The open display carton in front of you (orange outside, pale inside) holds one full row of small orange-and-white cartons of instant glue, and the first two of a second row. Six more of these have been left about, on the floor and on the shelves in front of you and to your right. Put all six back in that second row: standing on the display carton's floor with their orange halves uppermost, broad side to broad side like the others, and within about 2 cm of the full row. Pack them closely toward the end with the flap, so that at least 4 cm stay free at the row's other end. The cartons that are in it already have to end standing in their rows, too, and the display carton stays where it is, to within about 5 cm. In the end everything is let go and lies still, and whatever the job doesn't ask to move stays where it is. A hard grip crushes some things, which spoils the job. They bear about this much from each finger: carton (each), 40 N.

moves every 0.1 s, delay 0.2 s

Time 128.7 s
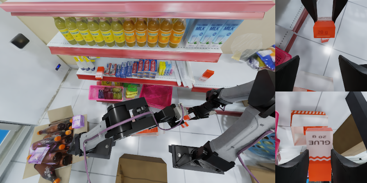C563 R583672281478596481523486404035 L564656282590540518524490403072

R499495504 L502495501
R500496503 L499502500
R500498501 L498504499
L499504499
L498504499
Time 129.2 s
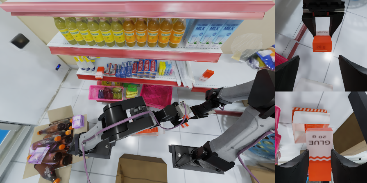C563 R583671282477596483523489403035 L566651283591536519524491403072

L498504499
L498503499
L498504499
L498503500
L499503500
L498503500
L499503500
L499503499
L499503500
L498503500
L499503500
L499503500
L499503500
L506509499500500497500
L513514499499500493500
L512518498499500495500
L510521497498500498500
L512515498
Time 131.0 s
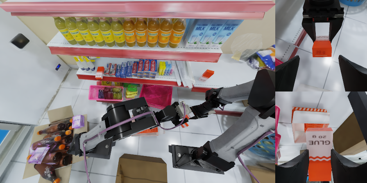C563 R582671282477596483523489403035 L568653283593530520524489403072

L515510500499500496500
L512510501499500497500
L510511500
L509511500500500499500
L509510499500500498500
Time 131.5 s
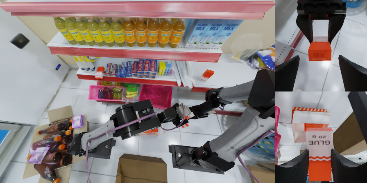C563 R582671282477596483523489403035 L572657283594528519523488404072

L509510499
L507510500
L505507500500500499494
L503506500500500499494
L502506500500500499488
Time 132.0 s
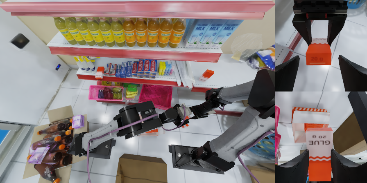C563 R582671282477596483523489403035 L575659283595526519523487403069

L502506500499500500488
L502505500499500500488
L502505500500500500488
L501505500500500500488
L501504500500500500488
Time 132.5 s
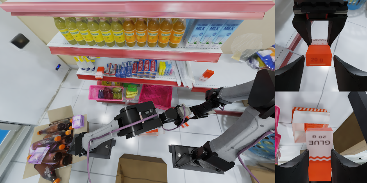C563 R582671282477596483523489403035 L575659283595525519523487404048

L501501500500500500488
L501500500500500500488
L500499500500500500488
L500499500500500500488
L500500500500500500494
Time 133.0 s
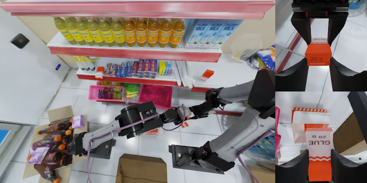C563 R583671282477596483523488403035 L575660282595526519523487404035

L500499500500500500494
L500500500500500500494
L500499500500500500504
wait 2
R500500500501500500530
R500500500500500500530
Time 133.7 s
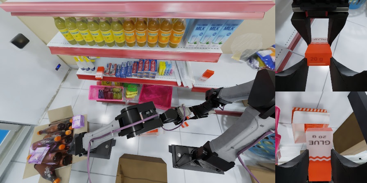C563 R583671282477596483523488403035 L575660282595526519523487404035

R500500500500500500519
hold
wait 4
R504494501
R509487503
R517478508
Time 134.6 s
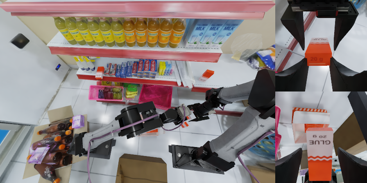C563 R582670282477596482523488403065 L575660282595526519523487404035

R524473513503499498500
R535481511506496495500
R541491507507491492500
R543507500506487489506 L490505501500501504500
R543519497506484487507 L480511501501502509500
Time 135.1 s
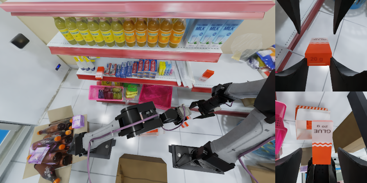C563 R589662286477596485525491404065 L575660282595526519523487404035

R534519495504486489500 L479510501501502508500
R526527488500488491500 L474506503503503509500
R522537485499489492500 L472500505503505509500
R518543481498490493500 L469500506504505510500
R511546474495491495500 L467500508504506509500
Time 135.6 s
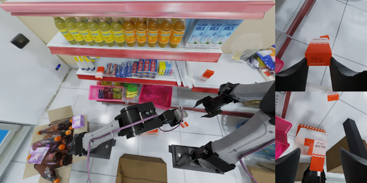C563 R603667290495600497539500408071 L567669280590539517523488403035

R508546475495492495500 L465502506504507510500
R507547476496492495500 L462505504503507511500
R502536475494495497500 L474499504504506507500
R500535473494495497500 L475499504504506507500
R502538476495494495500 L470500504503507508500
